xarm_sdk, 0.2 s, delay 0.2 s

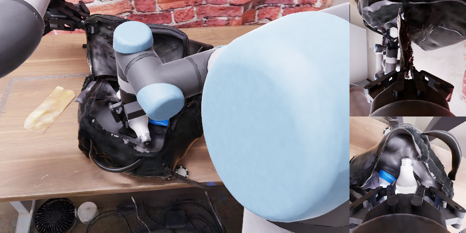R 444 58 106, 15 5 -99, -30 95 0, 54. L 622 162 286, -53 -83 -17, 85 -53 -5, 12. Camera -103 24 727, 66 -8 -75, -11 -99 1
right.set_servo_cartesian([443.9, 58.3, 105.8, -180.0, 8.8, -162.3])
right.set_gripper_position(543)
left.set_servo_cartesian([622.2, 161.7, 286.2, -163.3, 79.9, 74.3])
left.set_gripper_position(123)

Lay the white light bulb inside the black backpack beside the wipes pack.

right.set_servo_cartesian([443.6, 58.5, 83.8, -179.9, 8.7, -162.3])
right.set_gripper_position(197)
left.set_servo_cartesian([622.2, 161.7, 286.4, -163.4, 79.8, 74.2])
left.set_gripper_position(3)
